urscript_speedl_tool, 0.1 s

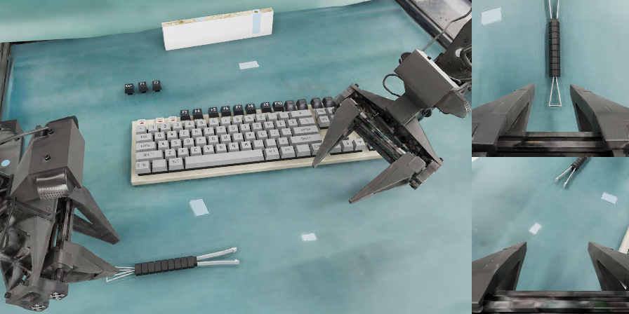R 135 418 347, -75 41 -52, -63 -20 75, 61. L -141 437 245, 64 77 10, 16 0 -99, 33. Camera 487, 1 74 67, 100 -1 0

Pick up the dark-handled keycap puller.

speedl(in_tool([0.020, -0.006, -0.012, -0.22, -0.29, -0.22]), a=5) # right
rq_move(98) # right
speedl(in_tool([0.003, 0.012, 0.103, 0.03, 0.00, 0.00]), a=5) # left
rq_move(120) # left
